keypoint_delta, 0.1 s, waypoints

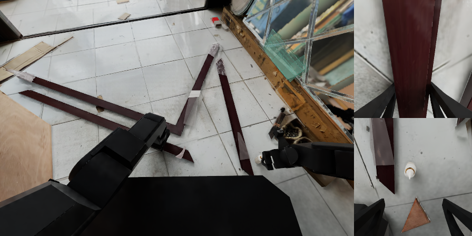R 384 633 166, 1 99 11, 99 -3 10, 85. L -84 735 276, 0 100 -1, 38 1 93, 47. Base. Camera 752, 0 87 50, 100 1 0

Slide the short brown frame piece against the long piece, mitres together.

R462497541491496513492502512 L500500500494500485506500515
